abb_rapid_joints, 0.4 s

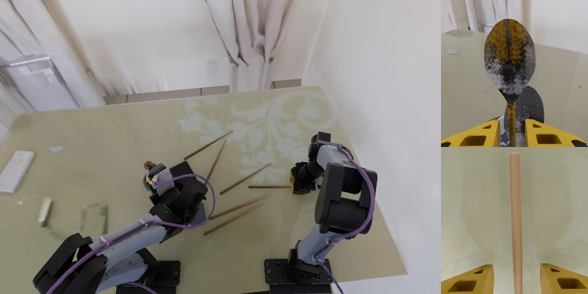R joints -14 101 57 -49 -14 77, 276 -260 15, 1 25 -97, -100 3 0, 27. L joints -43 67 22 -2 -77 -44, 263 205 148, 78 61 -17, 61 -79 -4, 13. Camera -93 -16 915, 51 2 -86, -1 -100 -2
T_ROB_R: MoveAbsJ [-14.4,100.8,57.0,-49.3,-13.8,76.9], vmax, fine, tool0;
T_ROB_R: g_MoveTo 26.5;
T_ROB_L: MoveAbsJ [-43.0,66.6,22.0,-1.9,-76.9,-43.6], vmax, fine, tool0;
T_ROB_L: g_MoveTo 12.5;

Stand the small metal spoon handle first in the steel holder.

T_ROB_R: MoveAbsJ [-14.4,101.3,57.0,-49.3,-13.8,76.9], vmax, fine, tool0;
T_ROB_R: g_MoveTo 26.0;
T_ROB_L: MoveAbsJ [-43.5,67.4,21.0,-2.1,-77.2,-43.7], vmax, fine, tool0;
T_ROB_L: g_MoveTo 0.0;
